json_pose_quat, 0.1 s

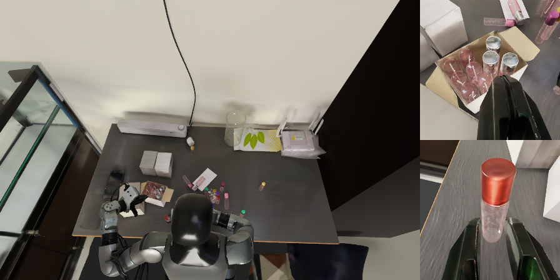R 148 152 40, -10 87 -49, 98 16 7, 19. L 214 258 132, 56 -62 -55, -74 -67 0, 0. Camera -114 -42 1103, 56 3 -83, 7 -100 1
{"right": {"position": [0.148, 0.152, 0.040], "rotation": [0.364, -0.545, -0.668, -0.352], "gripper": 0.019}, "left": {"position": [0.214, 0.258, 0.132], "rotation": [0.193, 0.805, -0.354, 0.435], "gripper": 0.000}}

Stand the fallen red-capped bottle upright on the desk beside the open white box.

{"right": {"position": [0.158, 0.150, 0.042], "rotation": [0.385, -0.586, -0.610, -0.369], "gripper": 0.006}, "left": {"rotation": [0.193, 0.806, -0.354, 0.434]}}
